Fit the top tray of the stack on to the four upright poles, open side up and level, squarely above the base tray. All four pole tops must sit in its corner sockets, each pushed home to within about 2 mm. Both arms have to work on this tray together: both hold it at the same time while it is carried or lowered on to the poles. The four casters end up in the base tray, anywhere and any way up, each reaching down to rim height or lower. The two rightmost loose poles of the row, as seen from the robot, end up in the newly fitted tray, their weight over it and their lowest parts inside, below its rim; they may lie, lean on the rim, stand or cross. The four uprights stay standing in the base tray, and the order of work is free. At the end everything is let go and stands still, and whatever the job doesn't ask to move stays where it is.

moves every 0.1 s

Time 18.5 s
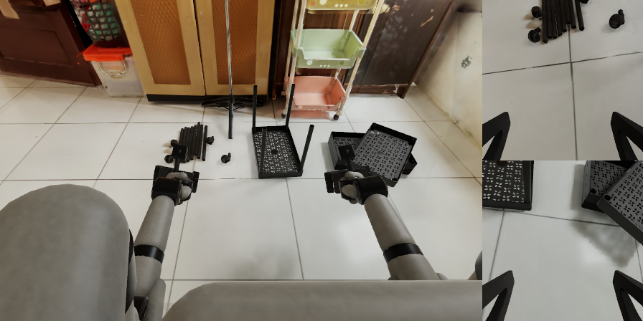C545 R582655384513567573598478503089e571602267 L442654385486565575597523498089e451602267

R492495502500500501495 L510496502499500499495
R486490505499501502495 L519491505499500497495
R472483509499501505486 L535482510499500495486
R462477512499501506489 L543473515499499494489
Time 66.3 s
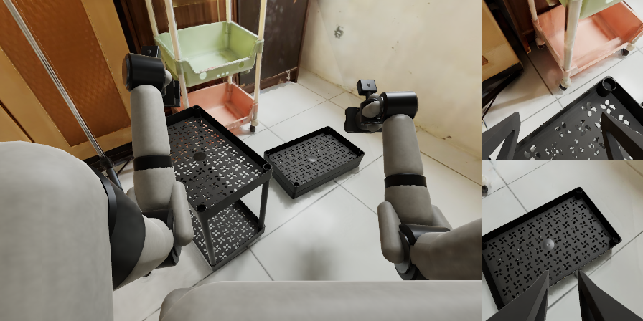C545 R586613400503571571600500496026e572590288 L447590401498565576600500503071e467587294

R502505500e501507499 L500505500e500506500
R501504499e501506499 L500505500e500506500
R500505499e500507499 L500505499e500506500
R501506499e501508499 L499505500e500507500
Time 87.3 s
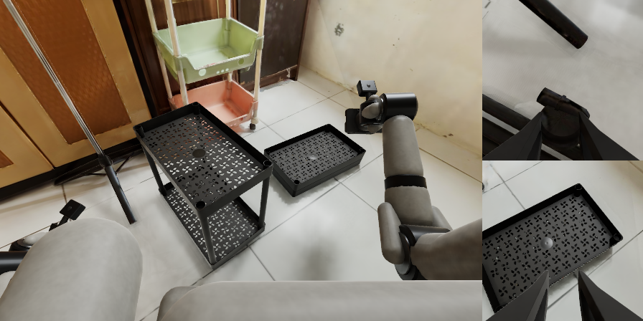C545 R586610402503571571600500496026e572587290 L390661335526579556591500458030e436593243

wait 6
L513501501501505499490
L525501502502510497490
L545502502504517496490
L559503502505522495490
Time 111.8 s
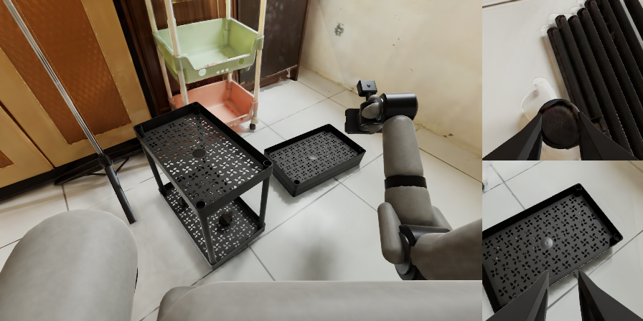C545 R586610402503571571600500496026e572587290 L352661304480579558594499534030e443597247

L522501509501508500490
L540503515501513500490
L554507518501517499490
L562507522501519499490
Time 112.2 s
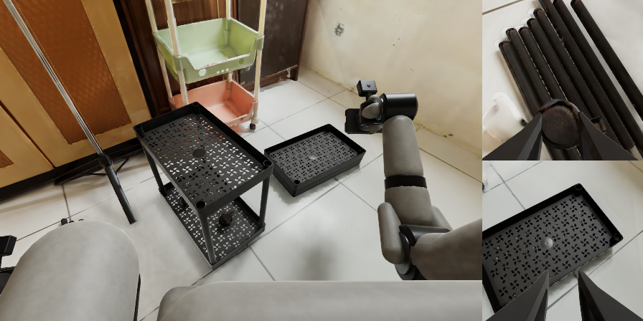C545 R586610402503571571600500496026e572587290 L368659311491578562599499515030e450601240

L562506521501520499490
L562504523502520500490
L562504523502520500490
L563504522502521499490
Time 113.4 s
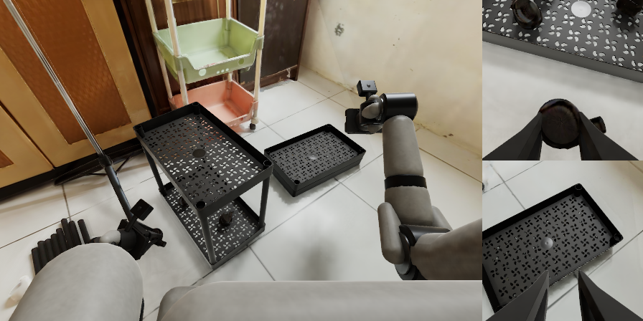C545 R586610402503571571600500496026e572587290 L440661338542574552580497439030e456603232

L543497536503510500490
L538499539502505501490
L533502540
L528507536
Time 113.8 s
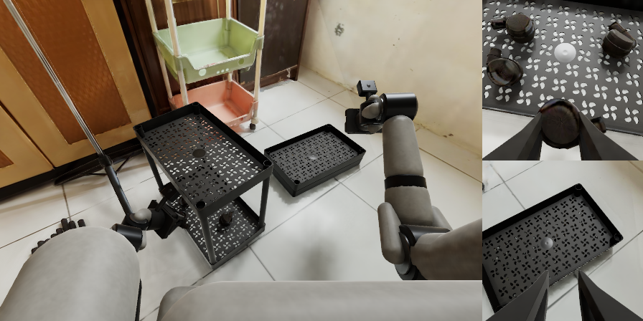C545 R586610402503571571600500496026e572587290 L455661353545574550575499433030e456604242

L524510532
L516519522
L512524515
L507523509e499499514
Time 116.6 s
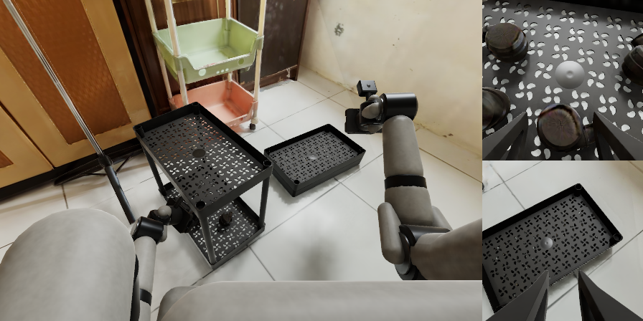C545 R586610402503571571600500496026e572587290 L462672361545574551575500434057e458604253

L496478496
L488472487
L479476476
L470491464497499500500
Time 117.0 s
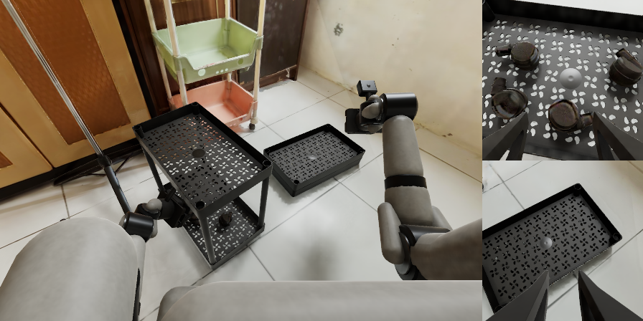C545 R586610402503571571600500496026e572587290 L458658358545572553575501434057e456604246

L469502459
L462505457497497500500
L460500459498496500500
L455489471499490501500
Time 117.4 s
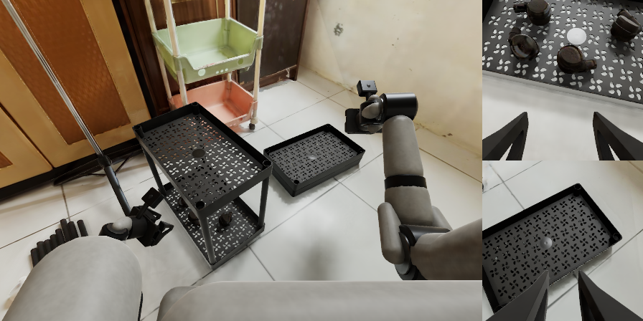C545 R586610402503571571600500496026e572587290 L441657344542573555579500439057e454603235

L453484480498485500500
L450478488498479499505
L447474493498476499505e501502501
L445471496499475499506e499501508
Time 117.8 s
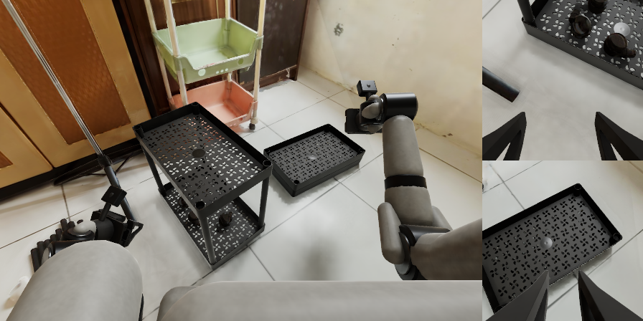C545 R586610402503571571600500496026e572587290 L420647339525574563594498465061e455603233

L441468499499474501500
L444467501500475501500
L450469501500477500500
L461478499500483501500
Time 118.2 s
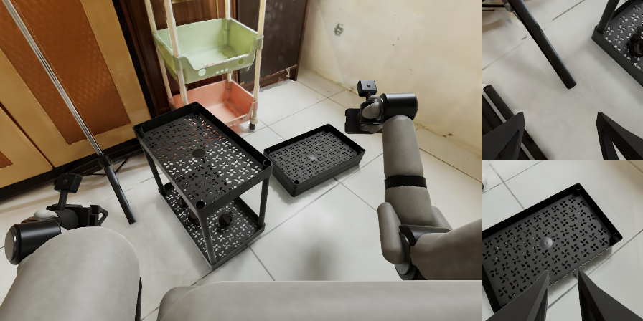C545 R586610402503571571600500496026e572587290 L399634340503574567600499497063e454603240

L472485499500488501500
L486497497499493499500
L492502495499496500500
L496503496
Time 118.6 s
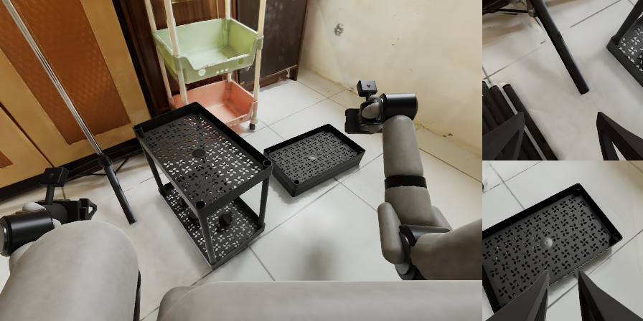C545 R586610402503571571600500496026e572587290 L395631340498574568600499504063e453603243

L497503496
L496502496
L497503496
L497502497
L498502498
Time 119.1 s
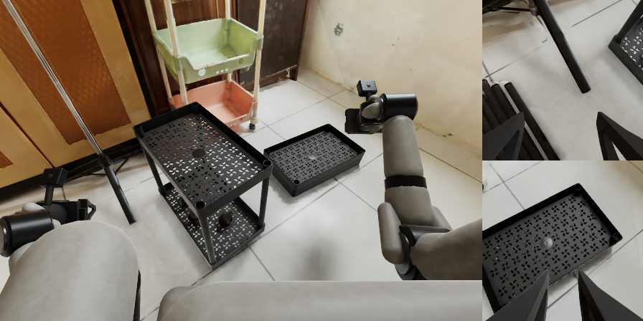C545 R586610402503571571600500496026e572587290 L394632340497574567600500505063e453603243

L499502498
L500502499
hold
L500502499
hold
L500502500
L500502500
hold
B495501500
B491502501
B486502501
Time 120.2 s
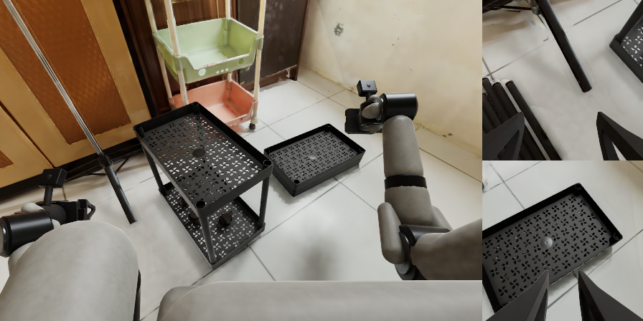C545 R586610402503571571600500496026e572587290 L394632339497574567600500506063e453603243

B482502501
B481502501
B480501501
B480501501
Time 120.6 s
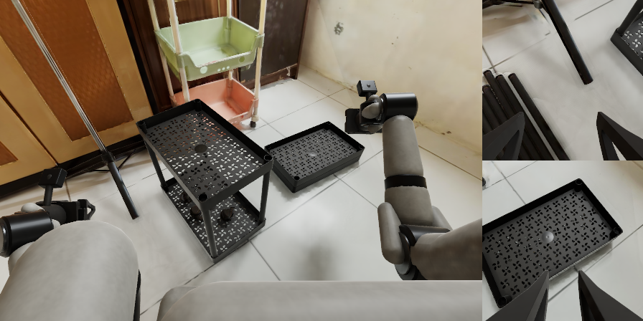C546 R585617399503571571600500495026e570593287 L392639339497574567600500504063e450610242

B480501501
B481501501
B481502501
B481502501
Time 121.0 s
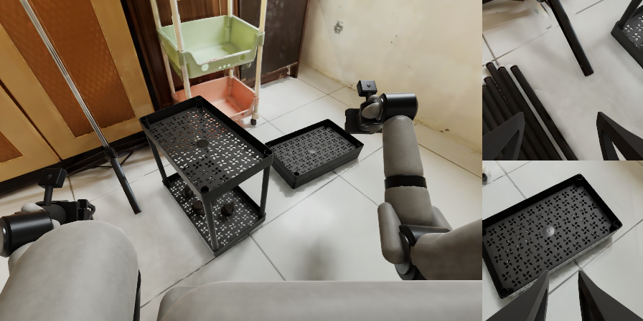C545 R585616403503571571600500496026e570592291 L393637341497574567600500505063e451608245

B481502501
B480501501
B480501501
B481501501
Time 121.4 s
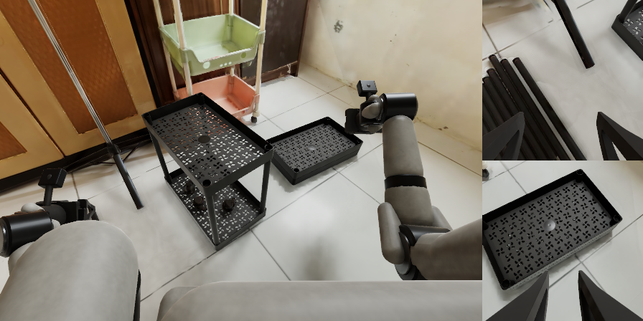C545 R586614401503571571600500496026e572591288 L394636339497574567600500505063e453607242

B481501501
B481502501
B481502501
B480502501
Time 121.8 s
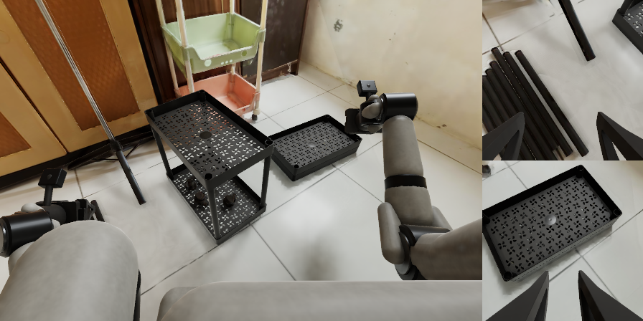C546 R582615400502571571600500497026e568592287 L390637336496574567600500506063e450608240

B480501501
B480501501
B481501501
B481501501
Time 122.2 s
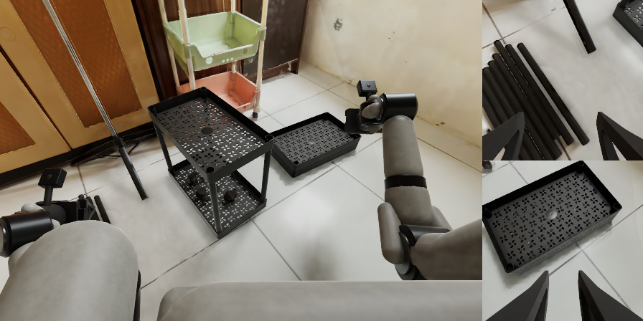C546 R586616402503571571600500496026e571593289 L394638340497574567600500505063e452609243

B481502501
B481502501
B481502501
B481501501
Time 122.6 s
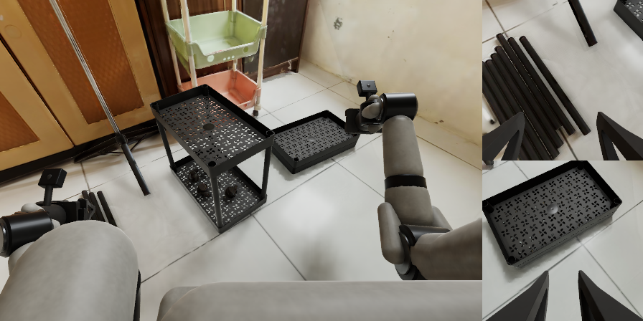C545 R585614399503571571600500496026e570591286 L393636337497574567600500505063e451607240

B481501501
B480501501
B480501501
B480502501
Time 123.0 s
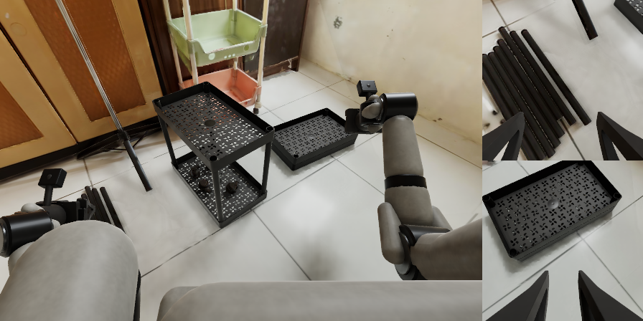C546 R584616400503571571600500497026e571593287 L393638336496574567600500506063e452609240

B480502501
B481502501
B481501501
B481501501
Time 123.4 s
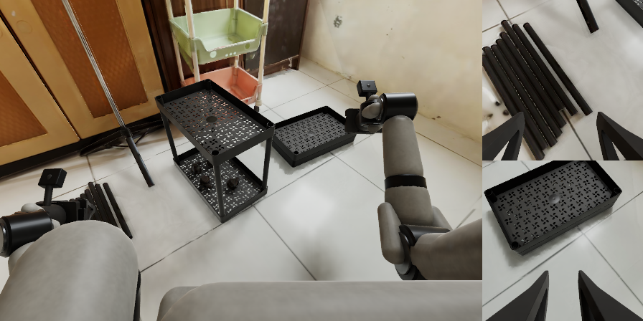C545 R586610400503571571600500496026e571587287 L394632338497574567600500505063e452603242

B481501501
B481501501
B480502501
B481502501
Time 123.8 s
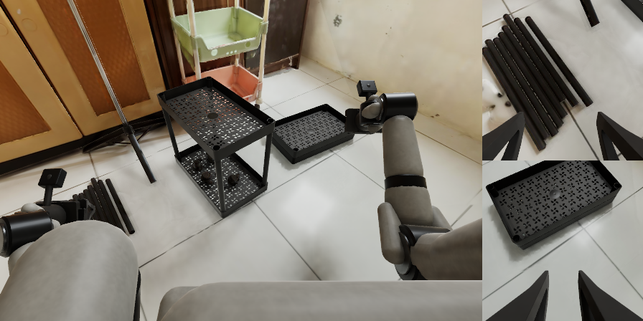C546 R590614397503571571600500496026e575591284 L398636335497574567600500505063e456607238

B480502501
B481501501
B480501501
B481501501
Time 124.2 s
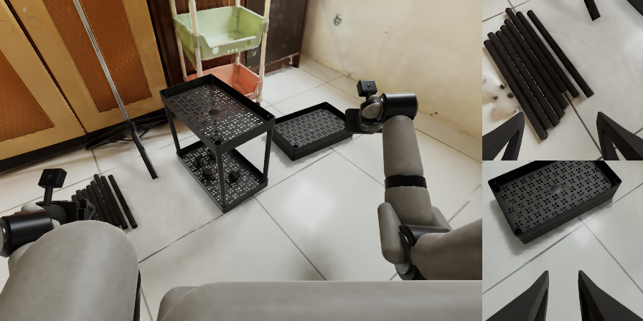C546 R585615401503571571600500497026e571591288 L393637337496574567600500506063e452607241

B480501501
B481502501
B485501501
B490501501
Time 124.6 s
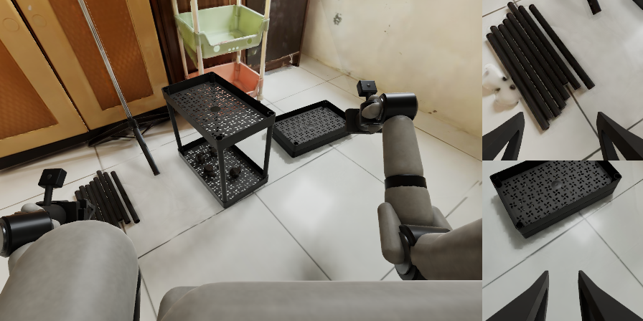C546 R589614397503571571600500496026e574591285 L397636335497574567600500505063e455607239

B495500501
hold
hold
hold
L498502504500496500500
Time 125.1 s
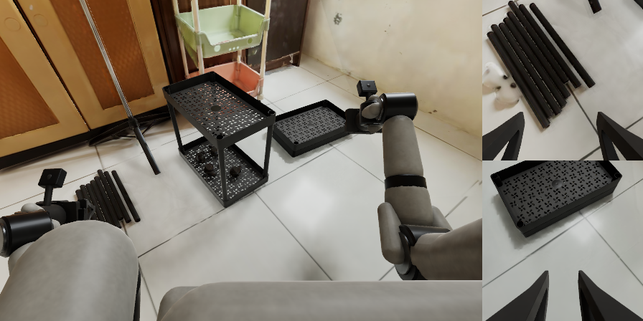C546 R585614401503571571600500496026e571591288 L393636338497574567600500505063e452607242

L497502508500491500500
L499505518500484499500
L501509524500480499500
L509524530501479498500
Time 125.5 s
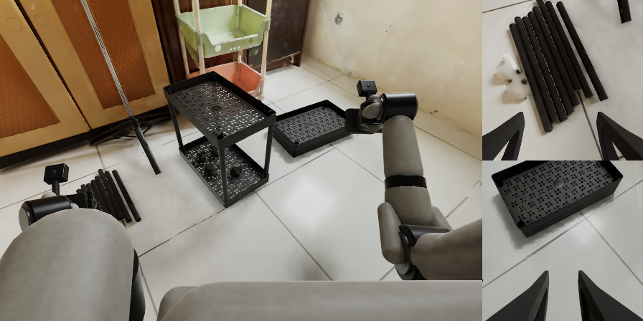C546 R583616400503571571600500496026e569593287 L389641343479575563595502531063e457610253

L515536532502478498500
L526549531502483498500
L530552529501488498500
L528548524501491498500
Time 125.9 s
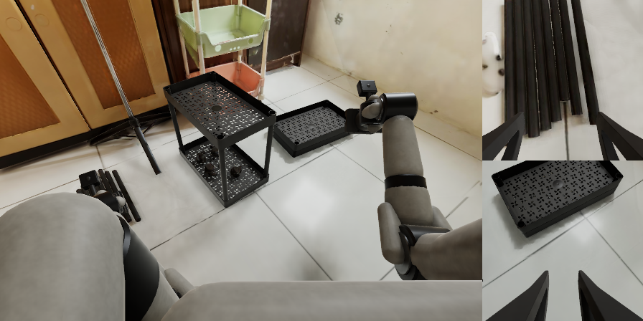C546 R583616400503571571600500496026e569593287 L397661354465575556586501552063e472608268

L524543521502492499500
L516530515502493500500
L512521511501495499500
L504508508
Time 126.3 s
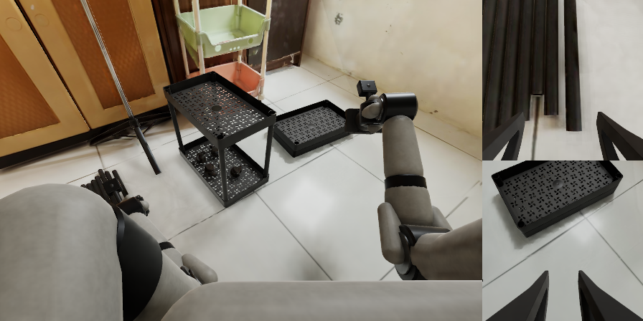C546 R583616400503571571600500496026e569593287 L404673358461576553581500559063e477605275

L500500506
L498498503
L499500502
L498499501
L498499502
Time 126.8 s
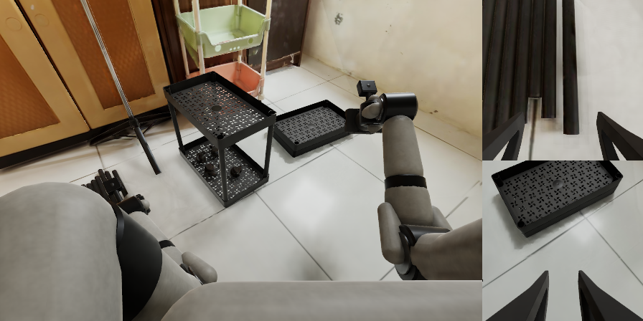C546 R583616400503571571600500496026e569593287 L404672359461575553581500559063e476604275

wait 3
L500502500
L500502499
L501502499
L501502500
L500511500
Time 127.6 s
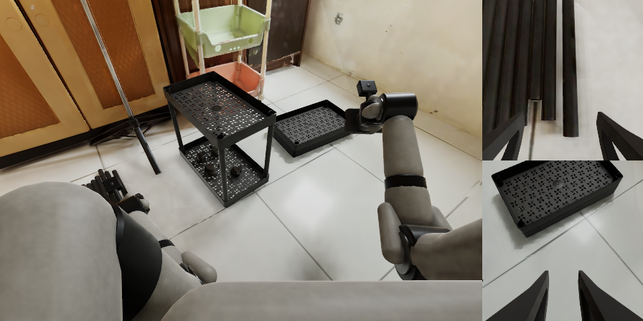C546 R583616400503571571600500496026e569593287 L403672359461575554581499559063e476604276

L500519501
L499522500499500500496
L496517501
L495507503
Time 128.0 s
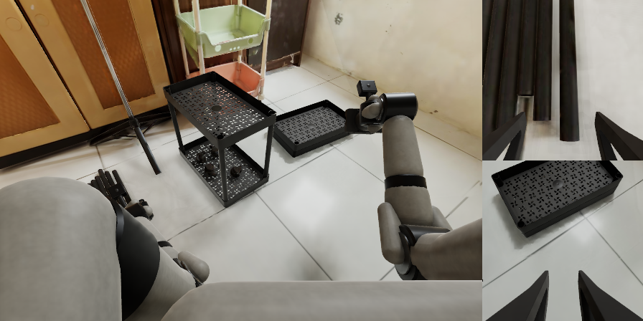C546 R583616400503571571600500496026e569593287 L404680360462575554581499559060e473603277

L496501502
L497499501
hold
L499501499
hold
hold
L499502499
L500502499
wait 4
L499505501
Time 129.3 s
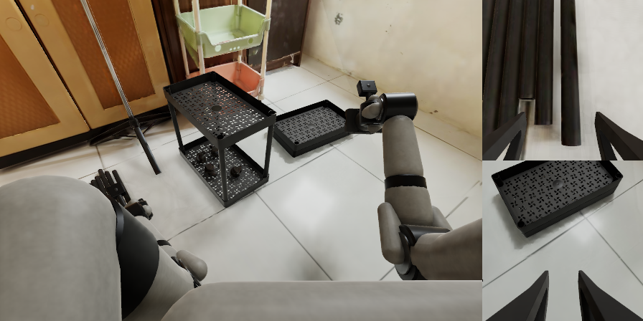C546 R583616400503571571600500496026e569593287 L403680360461575554581500559060e472603278

L498509501
L498511502500499501500
L497509503
L498508504
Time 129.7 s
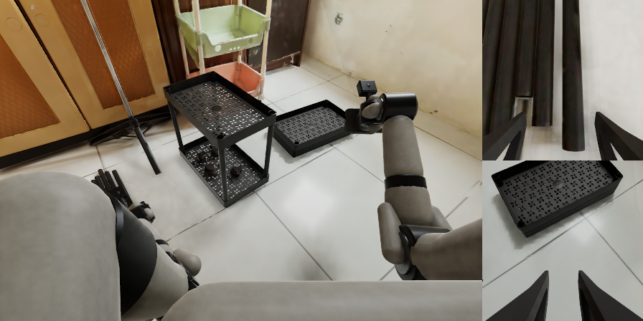C546 R583616400503571571600500496026e569593287 L403684360460575553580500560060e470601279

L496507504
L496504503
L498500502
L499500501501500500460
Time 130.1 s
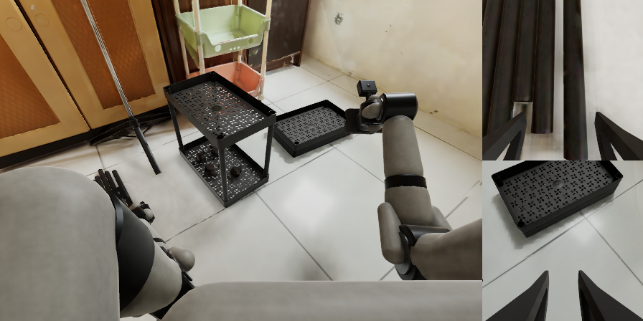C546 R583616400503571571600500496026e569593287 L402685361460575553580500560053e467600281

L500502500500500500460
L500501501501500500460
L500501501501500500469
L500501501500500500469
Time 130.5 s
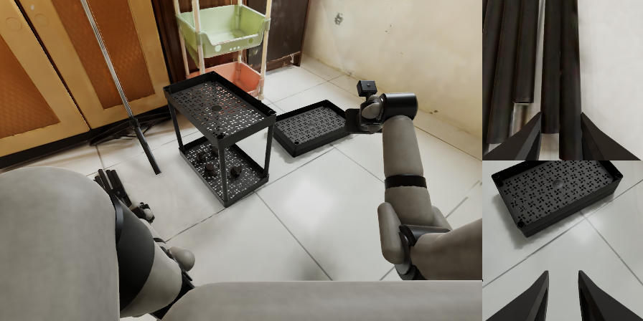C546 R583616400503571571600500496026e569593287 L402685361460574554580500560031e467600281

L501502500500500499469
L500492500
L501484500
L502474501
L504472499
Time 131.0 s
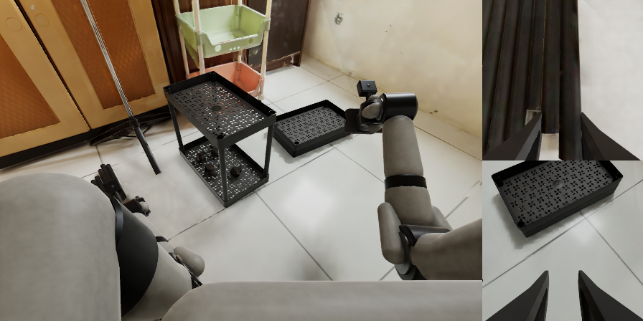C546 R583616400503571571600500496026e569593287 L400675361459574554579500561031e472602279

L504479498
L505486501
L506496501
L505500500
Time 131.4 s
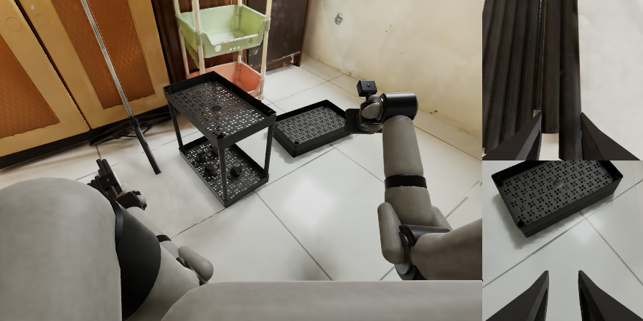C546 R583616400503571571600500496026e569593287 L400669361459574554579500561031e475603277

L504503500
L504503501
L504502502
L504502502
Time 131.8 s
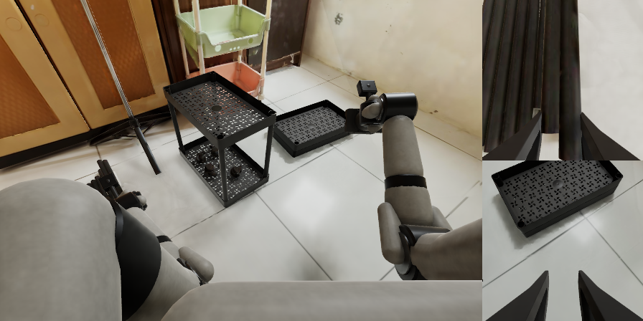C546 R583616400503571571600500496026e569593287 L401670361459574554580500561031e475603277

L503502501
L501502501
L501502500
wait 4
L505489502501501501490
L509477504502501502490
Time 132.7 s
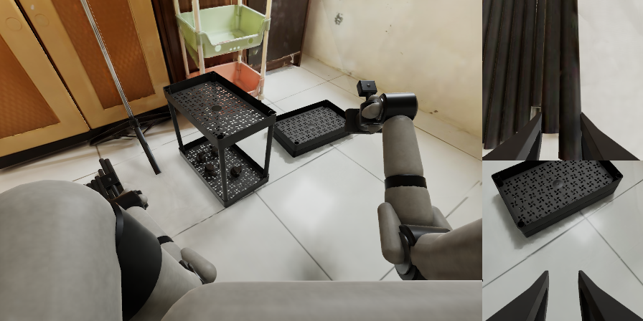C546 R583616400503571571600500496026e569593287 L402668361460574554580500560031e476604276

L515459509504502502490
L520449510504503502490
L522442510505503503490
L523442509505503503490
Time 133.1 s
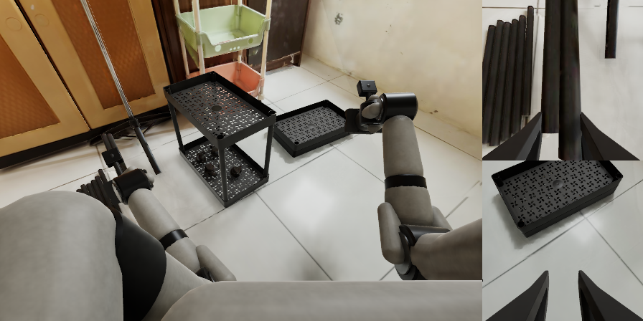C546 R583616400503571571600500496026e569593287 L410647366459569560583500556031e484605274

L522443508505503503490
L521442508505503503490
L524441510505504503490
L526442511505504503490
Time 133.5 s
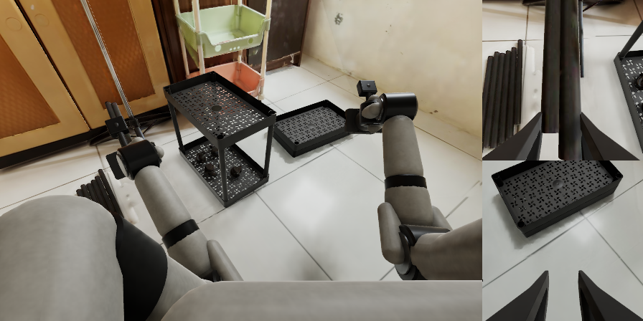C546 R583616400503571571600500496026e569593287 L422620370461563568586499551031e487605274

L531446515503505503490
L535447518503505503490e494494514
L543454523502506502490
L548462524500507502490
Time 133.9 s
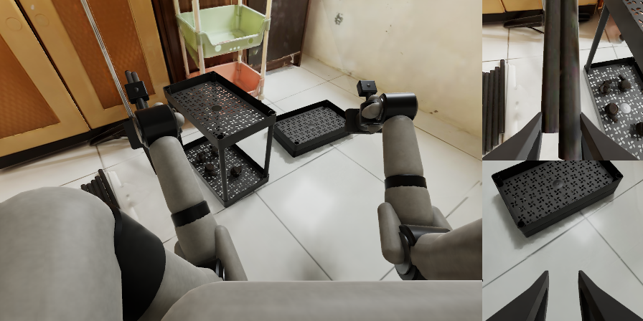C546 R583616400503571571600500496026e569593287 L437602376465560572590499544031e486602277

L554475526498507501490
L558485528497507500490
L560496528495507498490
L560500529495507498490
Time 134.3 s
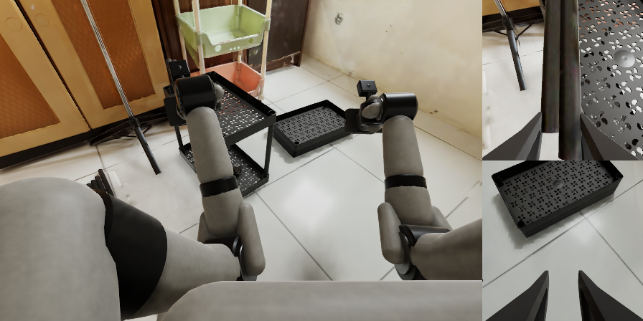C546 R583616400503571571600500496026e569593287 L464596388475565572595501532031e494594285

L557502527495507498490
L554500526496507498490
L539497520498505499490
L527497515499503500490
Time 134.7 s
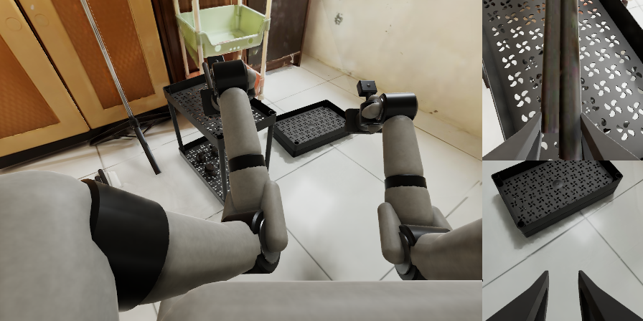C546 R583616400503571571600500496026e569593287 L483598396484571569597499523031e501587290

L511497509
L503499505
L497499502
L496500501
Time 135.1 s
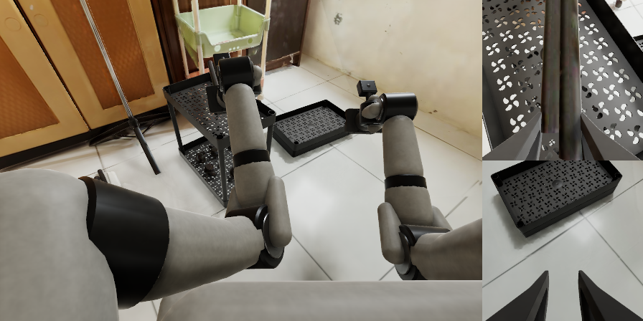C546 R585614401503571571600500496026e571591288 L488595398485571569598499522031e504582292

L496500502
L497500502
L497500501
hold
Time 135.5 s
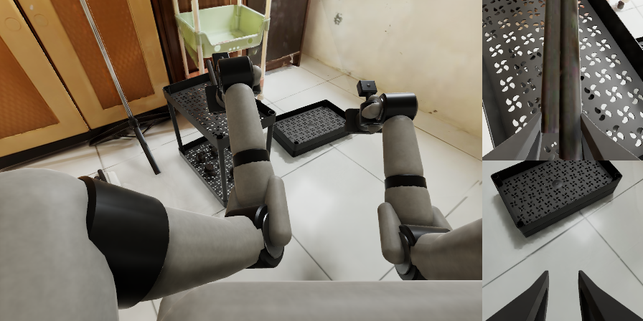C546 R585614401503571571600500496026e571591288 L487594399484570569597500523031e504582292

hold
hold
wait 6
L500510499498500499490
L500519498496500499490
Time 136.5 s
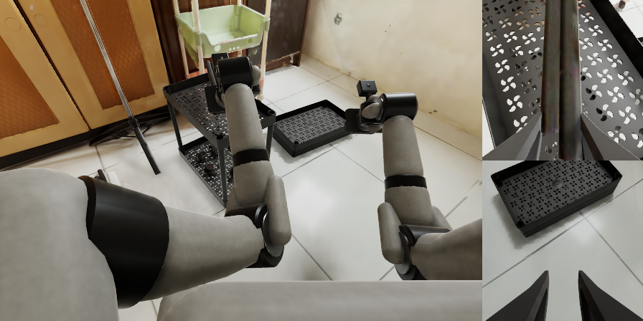C546 R585614401503571571600500496026e571591288 L486596399483571568597500524031e504582292

L500525497494500498490
L501525496495501498490
L501522497497501498490
L503519499
